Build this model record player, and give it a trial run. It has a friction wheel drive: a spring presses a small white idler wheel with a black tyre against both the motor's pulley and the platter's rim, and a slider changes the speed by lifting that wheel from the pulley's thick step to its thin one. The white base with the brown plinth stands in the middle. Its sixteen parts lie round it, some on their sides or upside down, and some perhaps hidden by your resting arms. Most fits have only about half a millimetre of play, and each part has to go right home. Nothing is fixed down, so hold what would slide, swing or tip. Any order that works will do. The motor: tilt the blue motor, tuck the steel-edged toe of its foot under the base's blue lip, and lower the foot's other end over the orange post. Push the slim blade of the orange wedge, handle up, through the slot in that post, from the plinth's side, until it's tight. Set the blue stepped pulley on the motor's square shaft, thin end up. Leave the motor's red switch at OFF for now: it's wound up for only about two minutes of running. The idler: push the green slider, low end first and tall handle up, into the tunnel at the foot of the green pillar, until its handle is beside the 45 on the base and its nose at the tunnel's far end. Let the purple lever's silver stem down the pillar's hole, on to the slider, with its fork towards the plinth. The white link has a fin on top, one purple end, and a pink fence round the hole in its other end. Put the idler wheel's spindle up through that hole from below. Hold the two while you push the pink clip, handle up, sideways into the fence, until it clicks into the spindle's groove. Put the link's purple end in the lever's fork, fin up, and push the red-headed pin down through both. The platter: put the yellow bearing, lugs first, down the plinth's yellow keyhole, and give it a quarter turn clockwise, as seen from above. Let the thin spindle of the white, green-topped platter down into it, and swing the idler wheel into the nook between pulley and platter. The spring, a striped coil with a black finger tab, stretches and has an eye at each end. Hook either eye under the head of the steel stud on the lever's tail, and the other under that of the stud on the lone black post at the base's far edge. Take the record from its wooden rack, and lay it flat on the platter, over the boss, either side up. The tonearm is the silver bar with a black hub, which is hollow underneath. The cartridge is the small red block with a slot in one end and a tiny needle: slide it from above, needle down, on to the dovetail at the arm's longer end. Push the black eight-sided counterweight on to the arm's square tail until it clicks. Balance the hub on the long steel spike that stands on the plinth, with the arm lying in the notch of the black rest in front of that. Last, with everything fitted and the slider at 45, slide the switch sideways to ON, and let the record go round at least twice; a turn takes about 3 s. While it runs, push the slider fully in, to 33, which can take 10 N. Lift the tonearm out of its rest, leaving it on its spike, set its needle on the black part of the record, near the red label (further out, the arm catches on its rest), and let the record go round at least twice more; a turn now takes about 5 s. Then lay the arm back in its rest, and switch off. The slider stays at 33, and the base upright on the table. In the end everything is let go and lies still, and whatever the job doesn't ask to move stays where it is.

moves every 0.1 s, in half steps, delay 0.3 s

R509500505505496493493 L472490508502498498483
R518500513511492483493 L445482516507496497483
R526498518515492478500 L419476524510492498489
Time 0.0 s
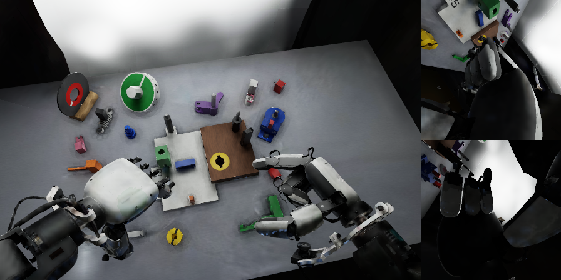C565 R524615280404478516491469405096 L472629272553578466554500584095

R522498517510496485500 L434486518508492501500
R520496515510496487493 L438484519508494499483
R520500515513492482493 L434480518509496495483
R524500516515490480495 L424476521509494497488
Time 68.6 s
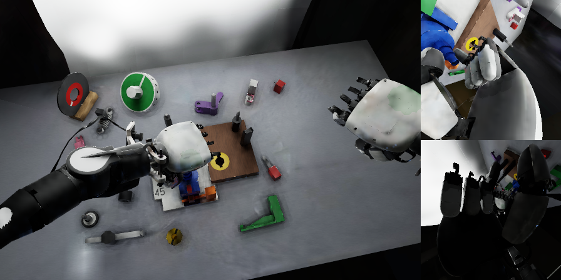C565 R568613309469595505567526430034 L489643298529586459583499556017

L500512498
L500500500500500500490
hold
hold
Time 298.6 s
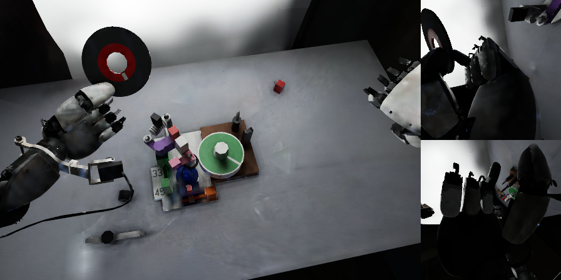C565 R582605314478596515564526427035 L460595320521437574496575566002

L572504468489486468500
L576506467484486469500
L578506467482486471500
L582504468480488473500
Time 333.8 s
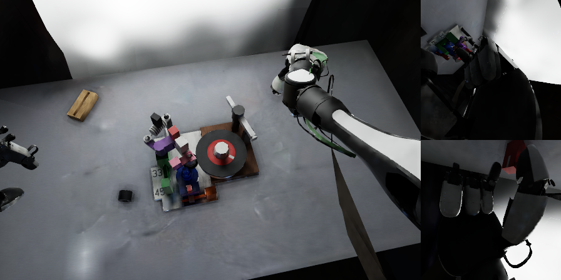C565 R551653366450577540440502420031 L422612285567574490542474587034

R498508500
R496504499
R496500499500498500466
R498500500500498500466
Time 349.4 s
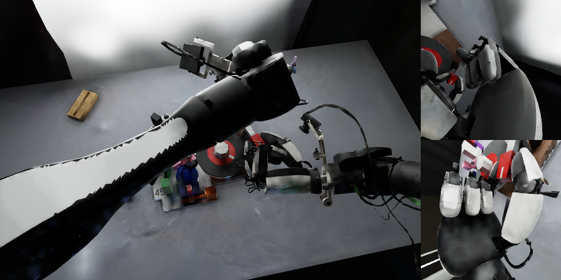C565 R527633312464564568588498548019 L505614322488594468533534588035

hold
R500482500 L487500494507512495500
R500464500 L472500488514524488500
R502448502509498497500 L455502479519530485500
R503440505517496495500 L443504477519528483500
R505454505526494490505 L436510470519526483500
R505468507532492487505 L432510467519524483500
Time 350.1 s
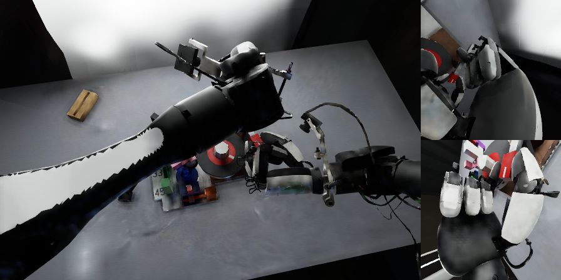C565 R526630312465565567587497549020 L504613322490597476544526586035

R507478505533490483505 L423512462519526483500
R506480503533488483505 L417512459519526483500
R503486505522494491505 L438512470510514489500
R505488505520496491505 L436514470507512493505
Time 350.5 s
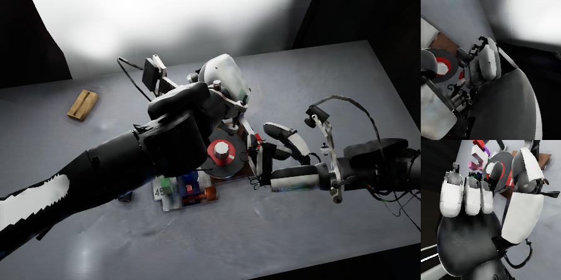C565 R527623312465555576584482552020 L495613317499600492562507578035

R504488503522494489505 L438514468511520494505
R504486503522492489505 L441516465511520494500
R506486503522492489505 L424522468506518499505
R506486503524492489505 L422526466504522503505
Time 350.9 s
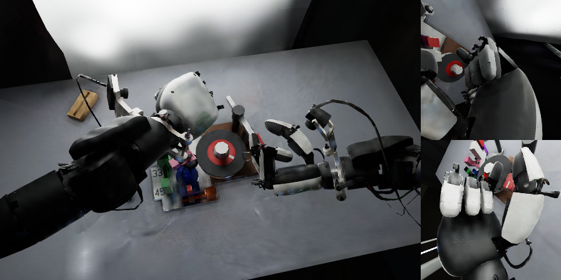C565 R527621312464544582578467552021 L484615312506600501572495569035

R506488503524494489505 L426526468502522502500
R506488503524494487505 L428532469497524504500
R508486503528490486505 L427538473497528506500
R506486503522492489505 L441534479497520506500
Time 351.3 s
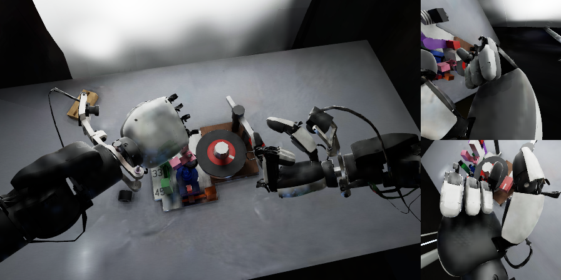C565 R528618312462534586572453551022 L473618306508599506582489556036

R510488503522494489505 L448540482493522505500
R510484503530490486505 L457550479491530507500
R512484502533488483505 L456562483487534506500
R512484504535490481505 L464566486485534504500
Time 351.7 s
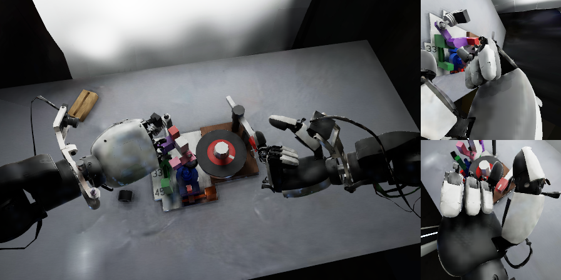C565 R529616312458523588565439546023 L463624301507600504591492541037

R514484504535490483505 L475566492483534504500
R514486504533488483505 L483568493484536502500
R516486504533488481506 L494570499482536499500
R516486504535488481505 L498574500480534501500
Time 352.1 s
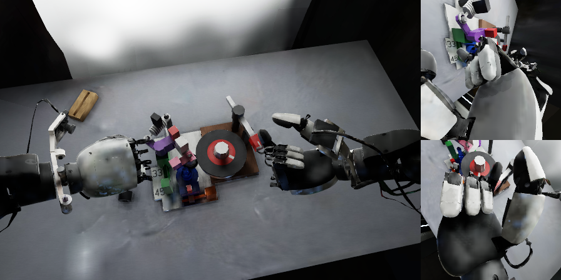C565 R530614311453510588554425537023 L456632298503600497597497523037

R516486504533490483506 L504548503488520500500
R516486504533490483505 L508522503496508499500
R516486502533488481505 L508506499
R518488503533488481505 L503504496
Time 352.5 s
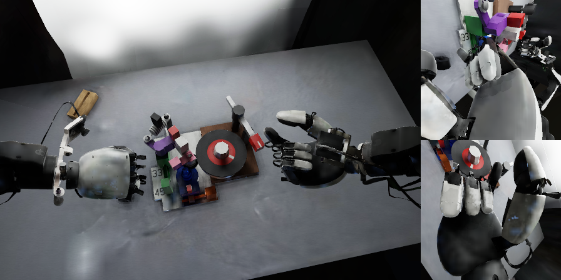C565 R533612311444494583539410521025 L452646297499599484600501498037

R518488503533488481505
R517488505531490480505
R516488502533488481506
R516488502533486481505
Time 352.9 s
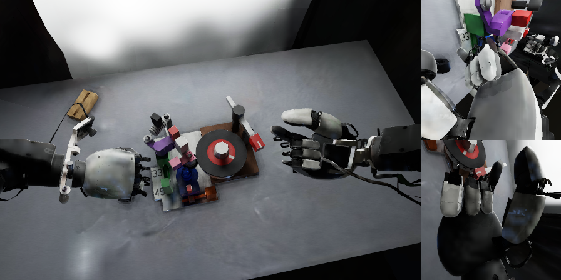C565 R535610311435484574526403503026 L454648297499598482600500495037

R517490505531488480506
R517490505532488479505
R518490503534488479505
R518490503534486479505
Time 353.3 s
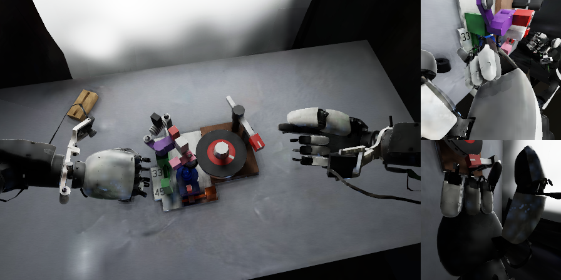C565 R538609311426479563513402483027 L454648297499598482600500495037

R518492503531488480506
R518492503531488480505
R518490503532488479506
R518492503532488479505
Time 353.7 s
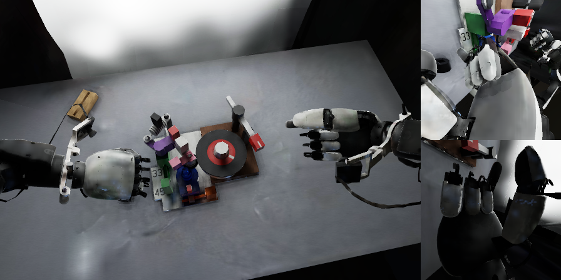C565 R541608311416478550501407463028 L454648297499598482600500495037

R518492501532486479505
R518492501530486478505
R518492503530486478506
R516492502530486478505
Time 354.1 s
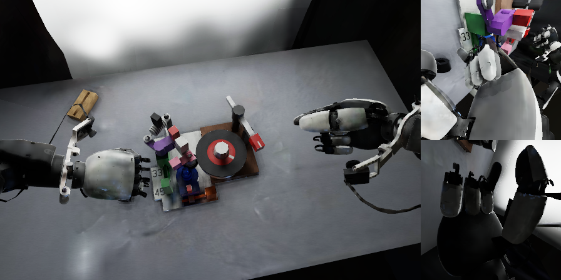C565 R544608311409482537493418443029 L454648297499598482600500495037

R516492502530488476505
R516494500530488476505
R518494501530488476506
R516494500528488476505
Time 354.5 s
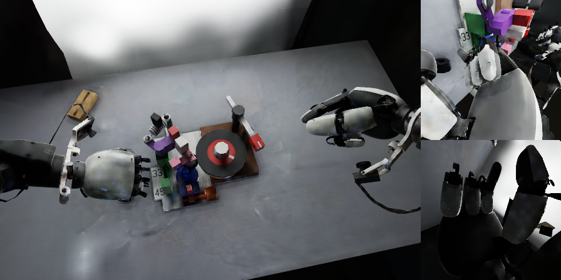C565 R548607311403491524488433427031 L454648297499598482600500495037

R516492502526490476505
R514490504526490478505
R514488504525490480505
R514490502525488480505
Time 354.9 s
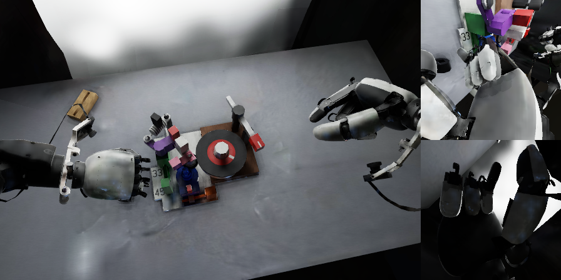C565 R551608310401505511487452413032 L454648297499598482600500495037

R516494500528488478505
R518498499528486476505
R518498499526484474505
R518500499527484472500
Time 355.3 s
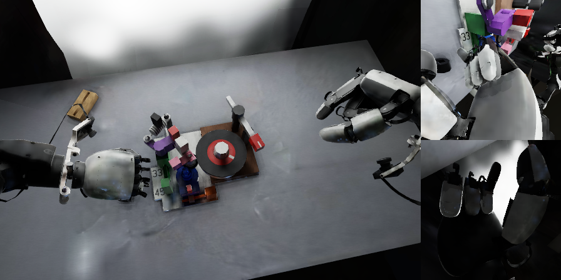C565 R554607310402519505489470405033 L454648297499598482600500495037

R516498500526486474500
R516498500526486474500
R516500498524484473500
R516500498524484473500
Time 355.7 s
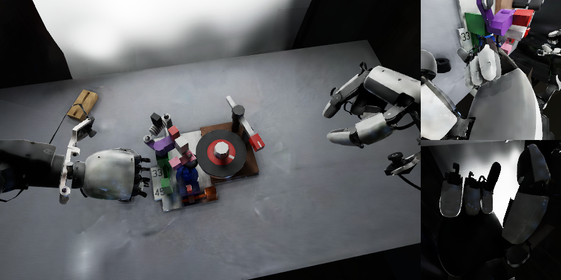C565 R557607310406535500496487401033 L454648297499598482600500495037

R518502499522484473500
R516502498522484473500
R516502498523482471500
R515502496522482473500
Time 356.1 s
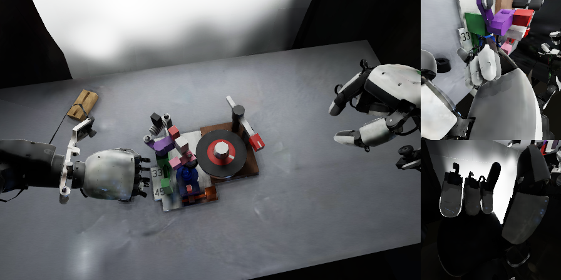C565 R560607310414552497506505400033 L454648297499598482600500495037

R516504498522482473500
R518506499521482471500
R516506498519480470500
R514506498518480472500
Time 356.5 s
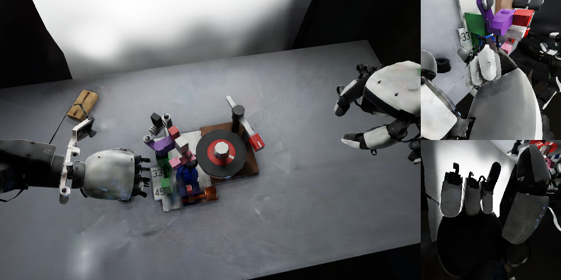C565 R563607310428569497522520405033 L454648297499598482600500495037

R512510498520480473500
R509514495518478472500
R507514495516478474500
R508512499516480474500
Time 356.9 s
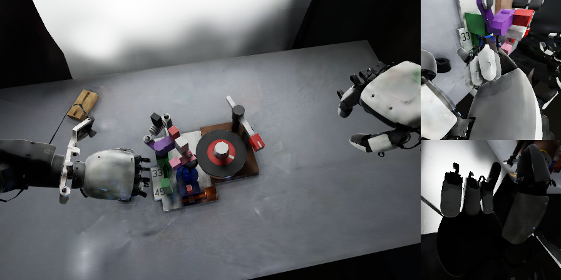C565 R566608310443582500540527412033 L454648297499598482600500495037

R508510501511486483500
R506510499509484481500
R507514497514480476500
R506510499511486483500
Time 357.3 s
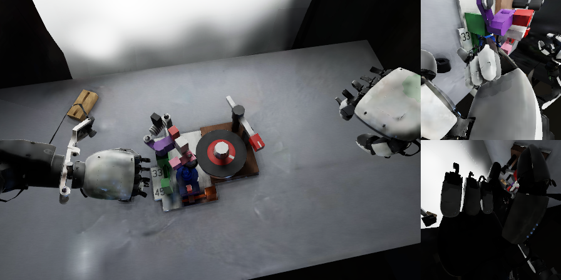C565 R568610310459591504556528422033 L454648297499598482600500495037

R500508498501494496500
hold
hold
hold
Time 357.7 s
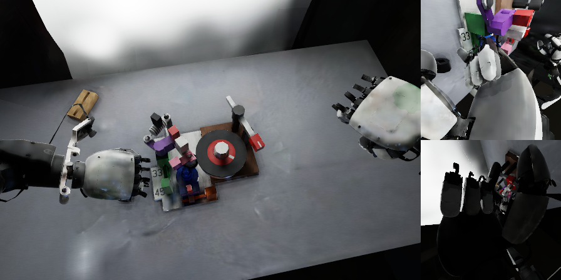C565 R569612309469595506567526430033 L454648297499598482600500495037

hold
L497504477
L496506459
L492510448
L494506463496500499500
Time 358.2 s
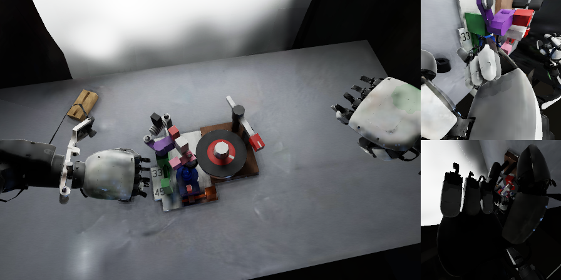C565 R569612309469595506567526430033 L454648297499598483600500495037

L495512479
L496520489
L498524488
L498522490
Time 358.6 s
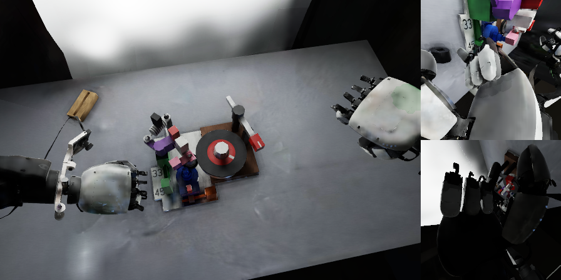C565 R569612309469595506567526430033 L453649290499598482600500495037

L501516494
L501514496
L500516498
L500518498
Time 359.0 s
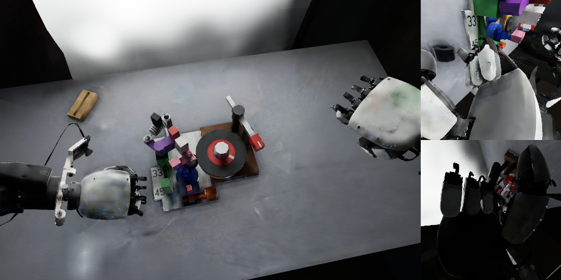C565 R569612309469595506567526430033 L452652288500598482600499495037

L500516500
L502510500
L502504500
L502500498500498500461
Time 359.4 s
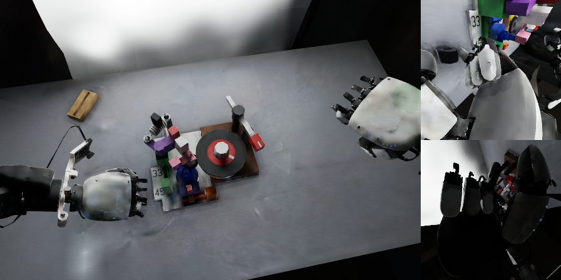C565 R569612309469595506567526430033 L452655288499598482600500496037

L500500500500498500461
L500500500500500502477
L500502498500500502477
L500500500502500500477
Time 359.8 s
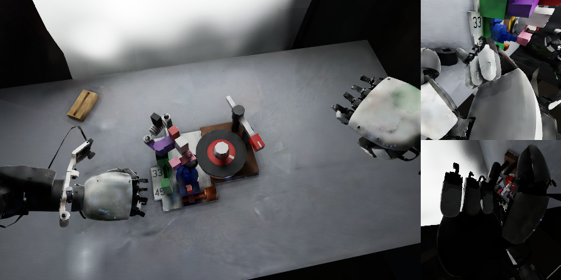C565 R569612309469595506567526430033 L452656288500598482600500496028

hold
hold
hold
hold
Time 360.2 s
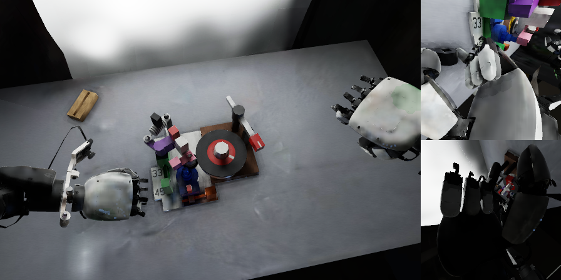C565 R569612309469595506567526430033 L452656288499598482600500496028

R485498508498514500500 L502476500
R469498516494528499500 L502450500502502500490
R451494519485524504500 L501442504513510506490
R437494515476510509500 L498444514525514510490
R440490519473492504500 L496456514528518514490
R446488524471482502500 L498460514528518514490
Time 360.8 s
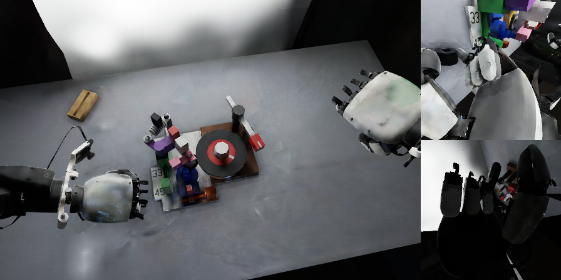C565 R569612313475597508559522423034 L452652287497598482600502494028

R448490522473472506500 L497462518530518517490
R455490519477466507500 L495466519530520517490
R461492514479464507500 L495468521530520517490
R465494515481464503500 L495470521530518517490
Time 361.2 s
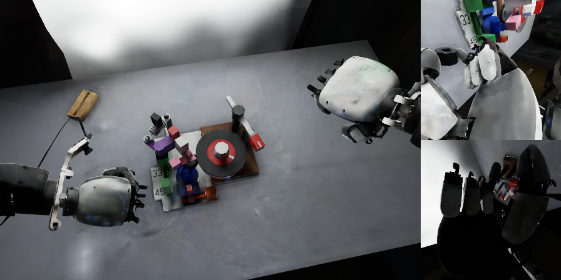C565 R562612315477597493562509422034 L451646289486599499598513484028

R476496511487478504500 L496472524530518517490
R485496506495492503500 L496476524530518519490
R492498501 L496478526530518519490
L496478526530520519490
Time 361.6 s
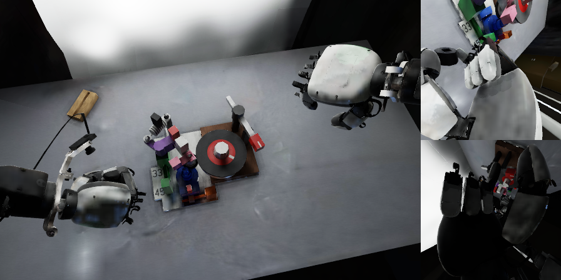C565 R556611318479595475578500438034 L450641292475594522592530474028

L496478526528520518490
L494480527528520518490
L498482528528520518490
L500484528525520520490
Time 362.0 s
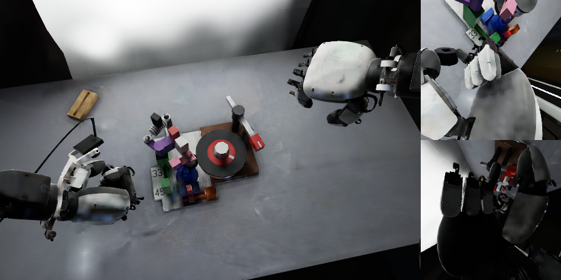C565 R554611319479594472581500441034 L449638297467583544582549469028

L502486529525520520490
L501486531526520518490
L499486530525520520490
L497488530525520522490
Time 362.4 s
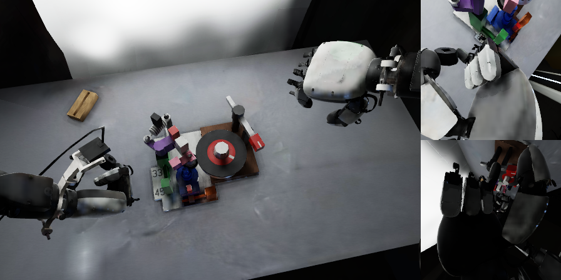C565 R554611319479594472581500441034 L447636301464568563568566468028

L501488531525522520490
L503490531525522520490
L501492531523522522490
L499492530523522522490
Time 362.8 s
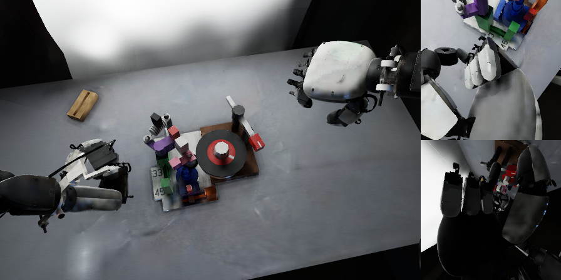C565 R554611319479594472581500441034 L446633307465550579552581471028

L501492531523522522490
L503492531523520522490
L506494529523522522490
L508494529523522522490
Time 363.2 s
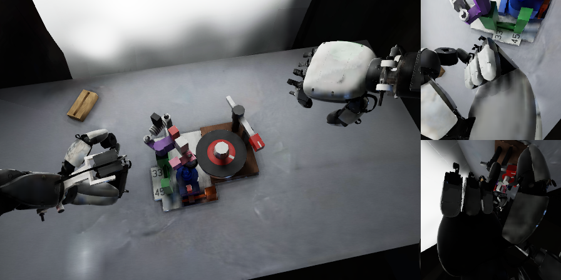C565 R554611319479594472581500441034 L448632312474531591534592478027

L506496529521522521490
L508494529521522521490
L508494529523522524490
L508494529523522524490
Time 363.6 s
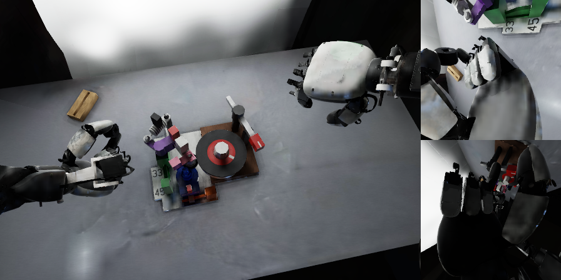C565 R554611319479594472581500441034 L449630318488511599513599491027

L512494530521522521490
L512494528521522521490
L514494528521524523490
L514496528521524523490
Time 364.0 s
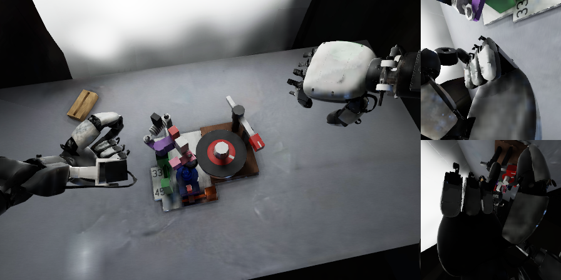C565 R554611319479594472581500441034 L451629322503497600498600504027

L514496528521522521490
L516494529523522522490
L516494525521520521490
L513494522516516517490
